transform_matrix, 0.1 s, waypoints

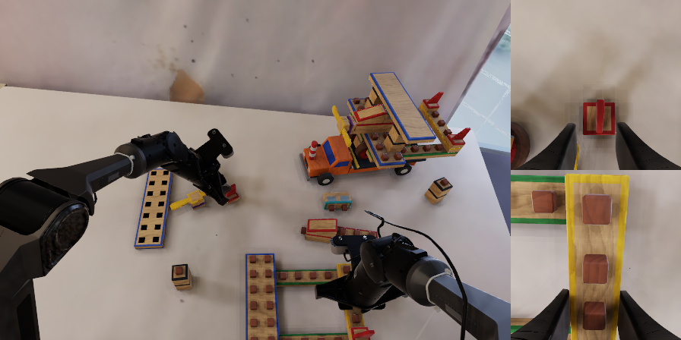R 226 -197 48, 0 0 -100, 15 -99 0, 31. L 455 104 70, 31 -39 -87, -77 -64 0, 28. Camera 2 -36 733, 60 8 -79, 13 -99 0
right matrix: 0.988 0.155 -0.003 0.226 0.155 -0.988 0.002 -0.197 -0.002 -0.003 -1.000 0.048; gripper: 0.031
left matrix: 0.553 -0.772 0.314 0.455 -0.667 -0.636 -0.387 0.104 0.498 0.005 -0.867 0.070; gripper: 0.028

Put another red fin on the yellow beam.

right matrix: 0.988 0.154 0.003 0.226 0.154 -0.988 -0.001 -0.197 0.002 0.002 -1.000 0.046; gripper: 0.000
left matrix: 0.542 -0.780 0.313 0.459 -0.676 -0.625 -0.389 0.094 0.499 -0.001 -0.866 0.057
